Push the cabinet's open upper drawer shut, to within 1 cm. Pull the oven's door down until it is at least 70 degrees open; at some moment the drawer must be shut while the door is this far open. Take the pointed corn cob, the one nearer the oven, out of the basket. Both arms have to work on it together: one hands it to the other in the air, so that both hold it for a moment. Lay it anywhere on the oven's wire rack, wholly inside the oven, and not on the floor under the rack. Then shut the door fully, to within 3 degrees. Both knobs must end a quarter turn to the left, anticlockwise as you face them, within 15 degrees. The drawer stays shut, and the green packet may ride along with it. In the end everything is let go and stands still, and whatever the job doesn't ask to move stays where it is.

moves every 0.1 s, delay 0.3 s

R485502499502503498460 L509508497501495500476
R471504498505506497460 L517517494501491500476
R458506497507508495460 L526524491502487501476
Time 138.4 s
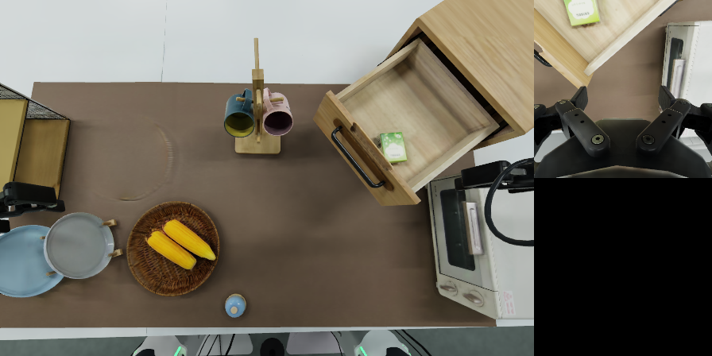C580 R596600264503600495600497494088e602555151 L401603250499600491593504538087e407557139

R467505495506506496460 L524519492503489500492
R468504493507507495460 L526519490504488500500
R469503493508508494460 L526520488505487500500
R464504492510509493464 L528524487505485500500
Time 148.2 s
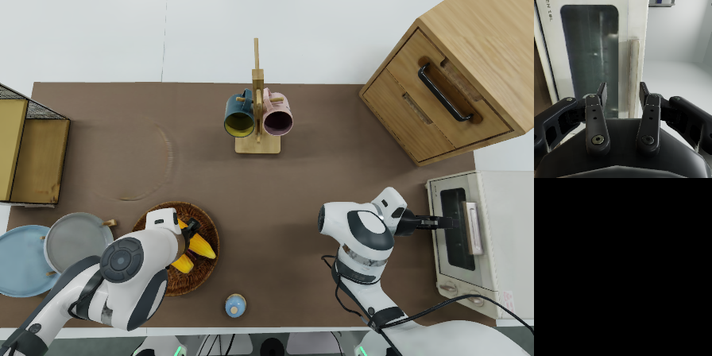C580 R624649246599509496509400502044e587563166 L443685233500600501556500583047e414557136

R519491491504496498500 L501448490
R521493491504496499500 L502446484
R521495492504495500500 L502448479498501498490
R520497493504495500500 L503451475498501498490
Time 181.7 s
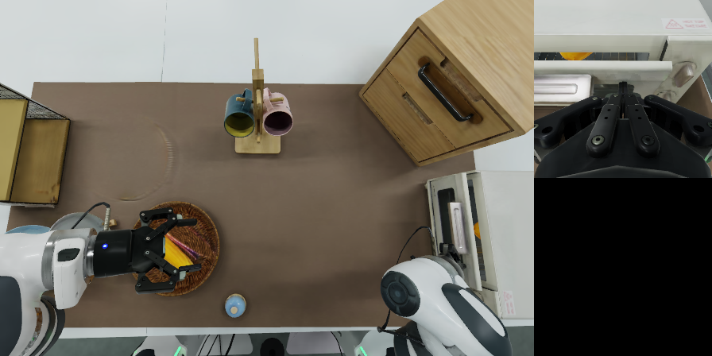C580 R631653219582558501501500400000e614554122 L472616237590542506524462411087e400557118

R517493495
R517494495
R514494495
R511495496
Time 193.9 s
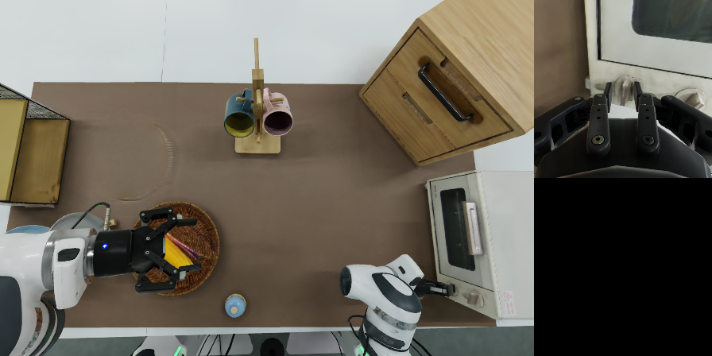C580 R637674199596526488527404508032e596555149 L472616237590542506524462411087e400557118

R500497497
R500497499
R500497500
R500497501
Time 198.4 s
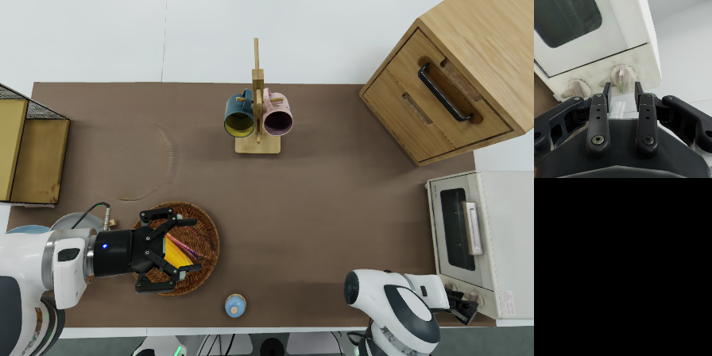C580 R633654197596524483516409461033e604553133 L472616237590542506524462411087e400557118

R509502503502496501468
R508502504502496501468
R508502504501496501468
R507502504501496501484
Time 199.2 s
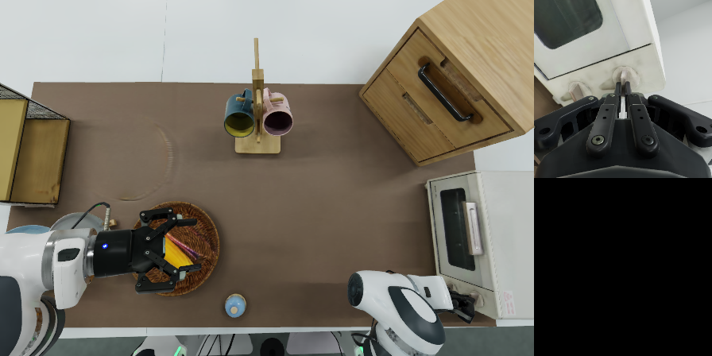C580 R636655197596525484517410461007e605553131 L472616237590542506524462411087e400557118

R506498502
R506498502
R506498502
R506498502483493502493
R506498502466489505493
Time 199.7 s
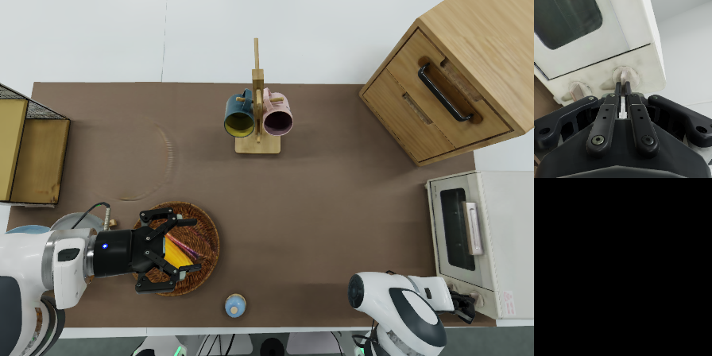C580 R636655197595526485518410460007e605553131 L472616237590542506524462411087e400557118

R506498502469490504493
R506499502480493503493
R506500503490495501493
R506500503494497500493
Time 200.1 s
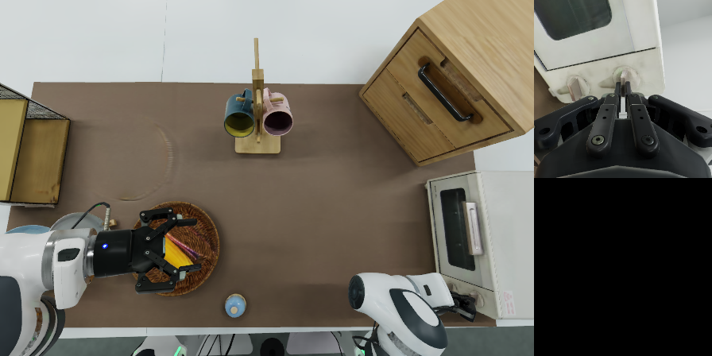C580 R636654197595526485522405476008e606553130 L472616237590542506524462411087e400557118

R506500503496497500493
R506500503497497500493
R506500503497497500493
R506500503498498500493
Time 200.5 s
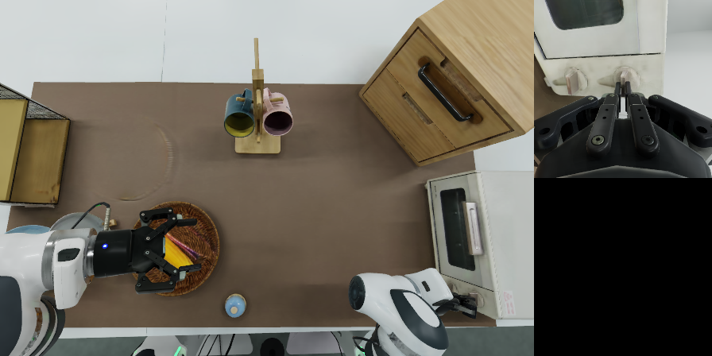C580 R636654197595526485524404487008e606553130 L472616237590542506524462411087e400557118

R506500503498498500493
R506500503498498500493
R503499503498498500523
R500498503498498500523
R500498503498498500523
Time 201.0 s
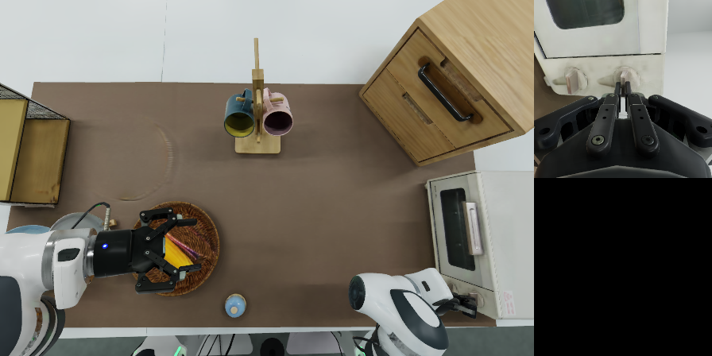C580 R636654197595526485525404488008e606553130 L472616237590542506524462411087e400557118

R500499503498498500513
R488496505
R477493507
R475505507501499499500
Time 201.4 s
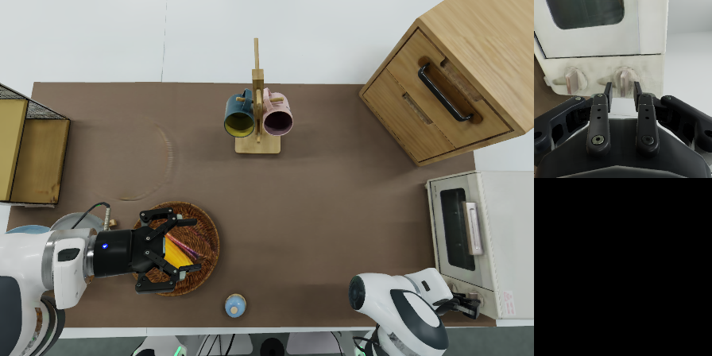C580 R636654197595526486525404488030e606553130 L472616237590542506524462411087e400557118

R477518504503501499500
R484533501505503498500
R489545500507504497500
R493548500507504497500
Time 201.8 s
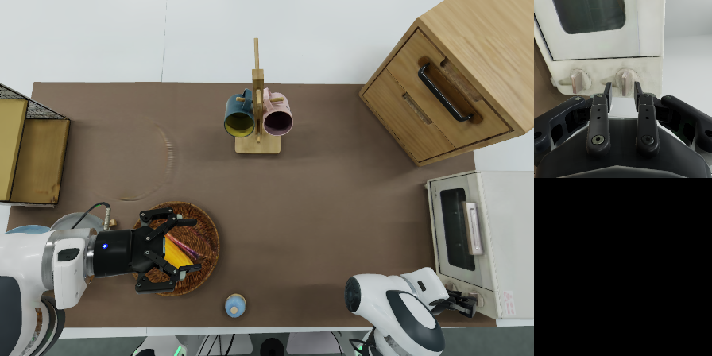C580 R632654198595527488526404487031e605553130 L472616237590542506524462411087e400557118

R497549499507504497500
R508538497504504497500
R518527497502503498500
R522518498
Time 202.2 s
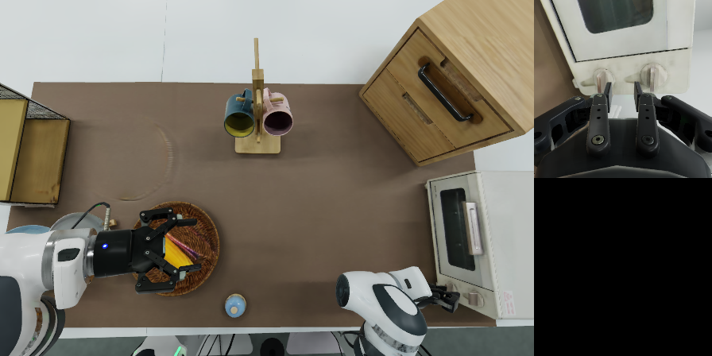C580 R630664199596527489525405479031e600553138 L472616237590542506524462411087e400557118

R523512499
R515508499
R508506500
R503505501
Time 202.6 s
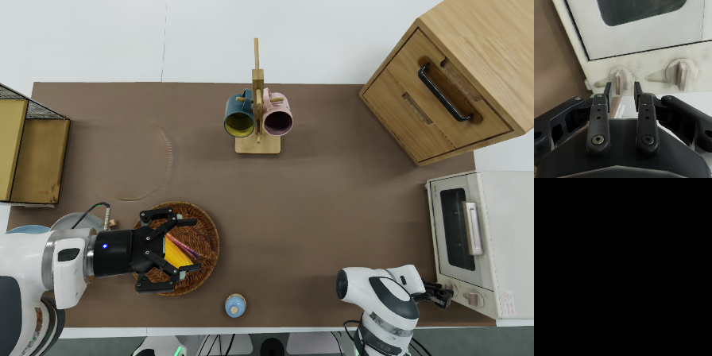C580 R634672197596526487523406476031e596555146 L472616237590542506524462411087e400557118

R502504501
R502504501501499499470
R502504501500499499470
R502504501500499499470
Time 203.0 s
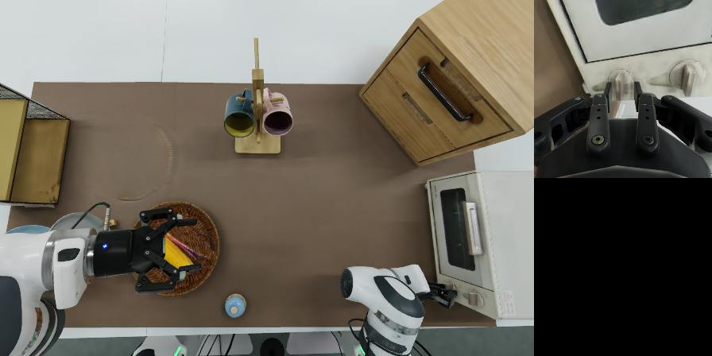C580 R637673197596526486522406476031e597555146 L472616237590542506524462411087e400557118

R502502500500500499485
R502499499500501498491
R502499499499500498491
R502499499499500498491
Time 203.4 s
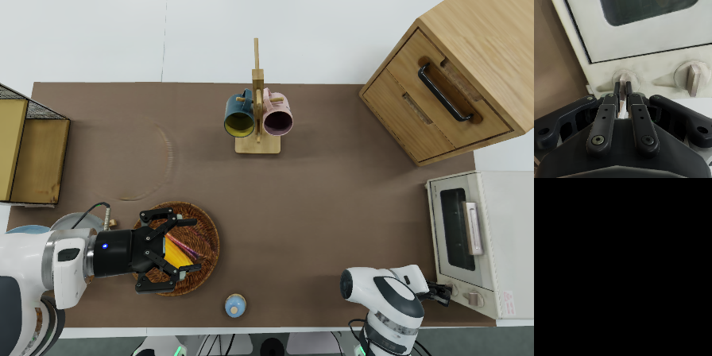C580 R637674197595527488524406475010e597555146 L472616237590542506524462411087e400557118

R502499499
R502499499
R502499499
R502499499
R502499499479495501491
R502499499459489504491
R502499500463490504491
R502499500476494502490
R502500500487497501490
R502500500492499500490
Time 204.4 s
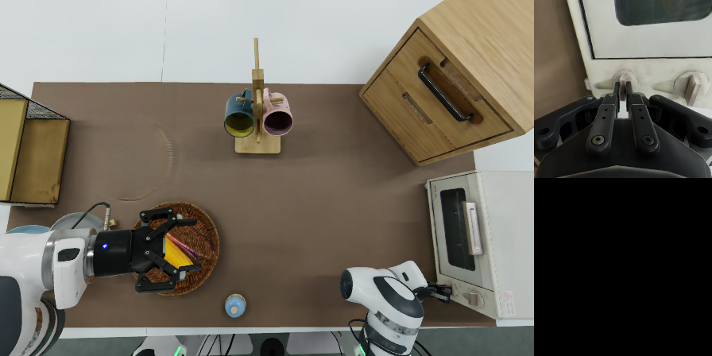C580 R637674197596527488527404495010e597555146 L472616237590542506524462411087e400557118

R502500500494499500490
R502500500496499499490
R502500500496500499520
R502500500497500499520
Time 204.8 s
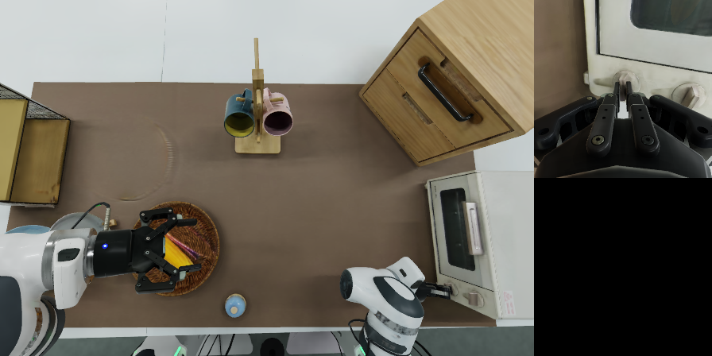C580 R637674197596527488528404508010e597555146 L472616237590542506524462411087e400557118

R502500500497500499520
R502500500498500499511
hold
hold
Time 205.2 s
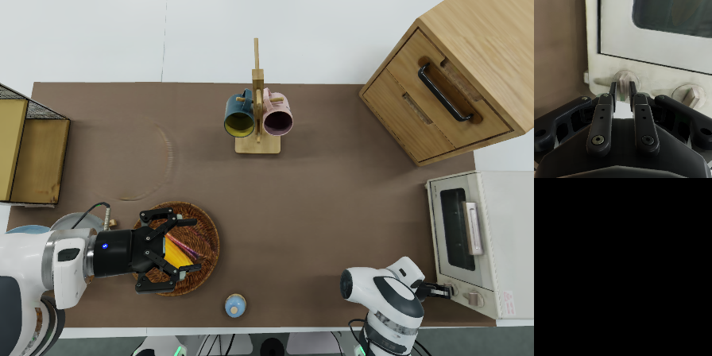C580 R637674197596526487528405510025e597555146 L472616237590542506524462411087e400557118

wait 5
R487494502
R474490504
R456477506500500500530
R441464507499501499530
R432454507499501499530
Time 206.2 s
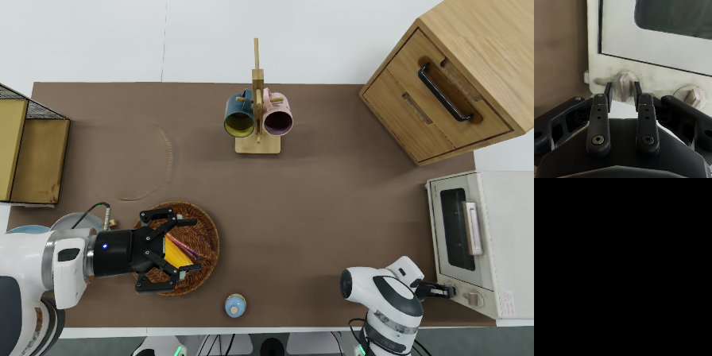C580 R637674198596526488528405512030e596555147 L472616237590542506524462411087e400557118

R429450506500502500517
R448462501
R468475497
R485487493499503501500
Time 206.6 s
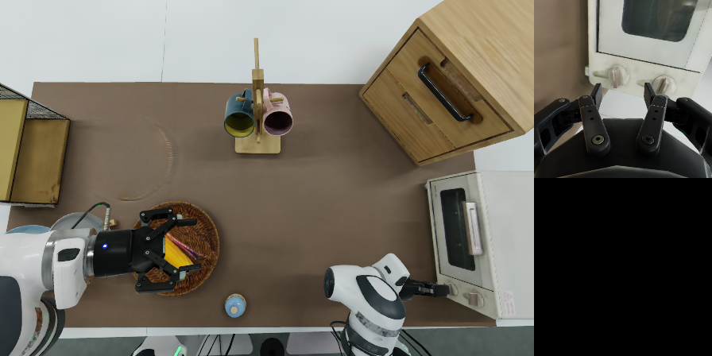C580 R622666201596525489526404512058e594555146 L472616237590542506524462411087e400557118

R492492491499503501500
R494494492
R495495495
R496497497
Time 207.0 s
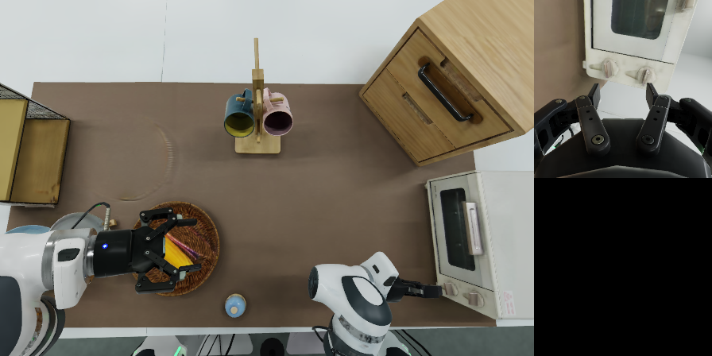C580 R613659202596525488527404512060e593555144 L472616237590542506524462411087e400557118

R498498499
hold
hold
hold
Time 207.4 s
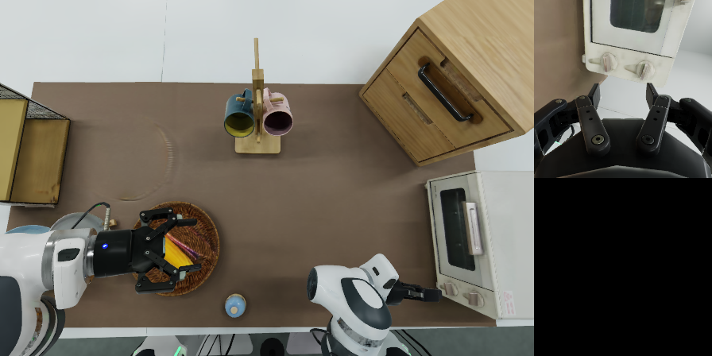C580 R612658201596526487527405512060e593554143 L472616237590542506524462411087e400557118

hold
hold
hold
hold
